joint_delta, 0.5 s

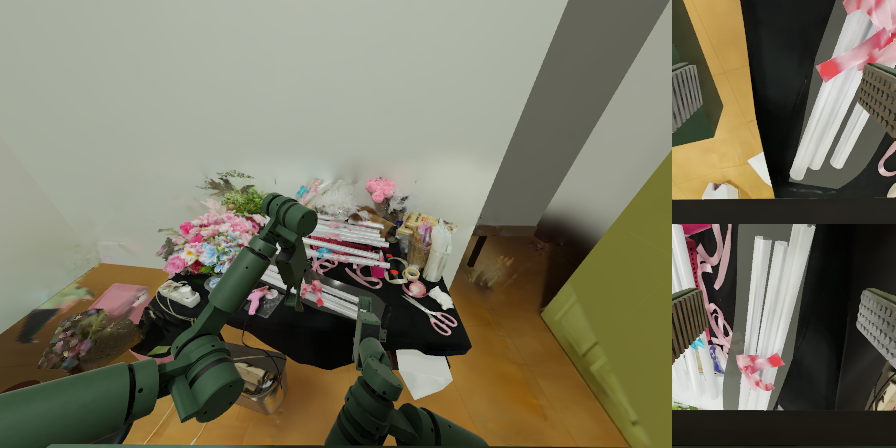R joints 118 -117 22 91 -28 -108 -23, 485 -65 123, 71 -1 -70, -69 13 -71, 85. L joints -137 -125 117 -73 1 120 -122, 553 102 147, 11 -9 -99, 98 -18 12, 85. Torso joints 98. Base. Head 0 32. Camera 106 2 696, 85 0 -53, 0 -100 0

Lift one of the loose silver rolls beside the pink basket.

B525500499
